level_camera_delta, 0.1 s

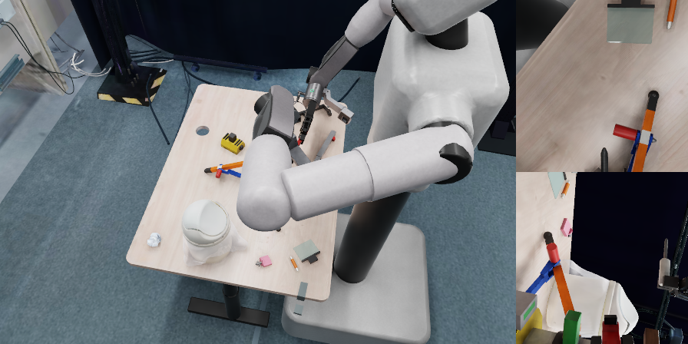R 140 970 851, -29 15 -94, 7 -98 -18, 14. L 74 909 683, 11 99 12, -84 16 -52, 12. Camera 1121, 0 80 60, 100 0 0

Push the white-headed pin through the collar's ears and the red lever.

R488492506503498511486 L468476507503489498488
